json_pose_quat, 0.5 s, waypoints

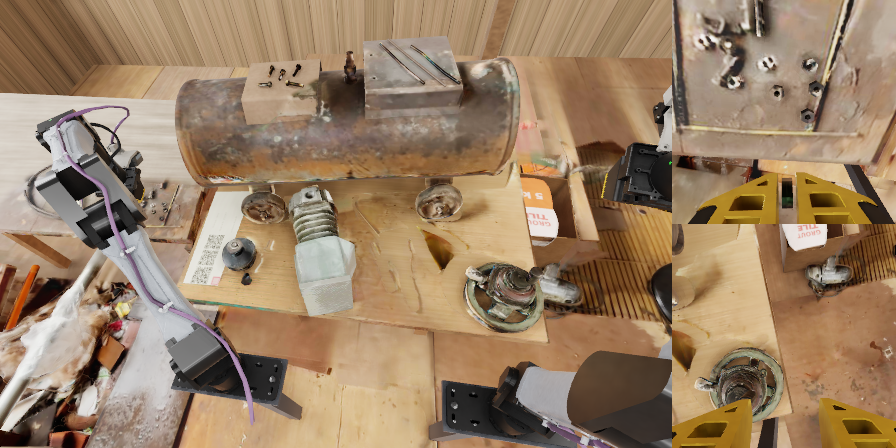R 254 -350 297, 43 -10 -90, -20 -98 1, 29. L 366 610 39, 9 2 -100, 21 -98 0, 4. Camera -90 -20 694, 54 14 -83, 14 -99 -7
{"right": {"position": [0.254, -0.350, 0.297], "rotation": [0.028, 0.969, -0.098, 0.224], "gripper": 0.029}, "left": {"position": [0.366, 0.610, 0.039], "rotation": [0.007, -0.993, -0.105, -0.047], "gripper": 0.004}}

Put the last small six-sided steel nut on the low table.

{"left": {"position": [0.375, 0.623, -0.020], "rotation": [0.011, -0.991, -0.128, -0.036], "gripper": 0.000}}
